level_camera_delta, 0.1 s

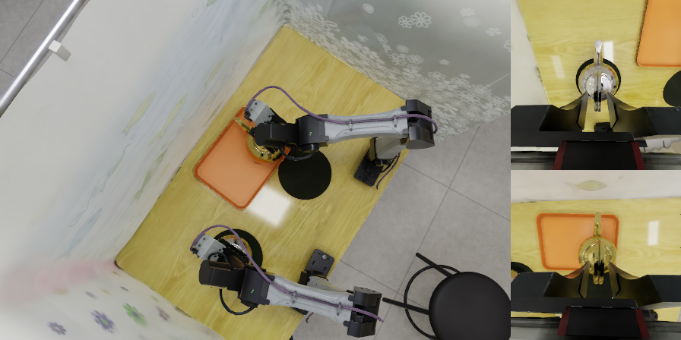R 39 1156 272, -49 79 37, 58 -2 81, 41. L -79 1161 -89, -42 86 30, 59 1 81, 40. Camera 1315, 0 99 14, 100 0 0

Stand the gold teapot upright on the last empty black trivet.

R497499501500501502499 L509502497499500496514
